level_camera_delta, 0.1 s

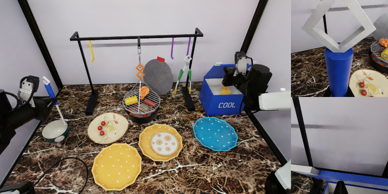R 371 406 674, -18 3 98, 98 0 18, 0. L -364 408 474, 33 24 91, 94 0 -34, 18. Camera 659, -1 65 76, 100 2 0

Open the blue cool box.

R511505527486496498500 L500500500500500500493
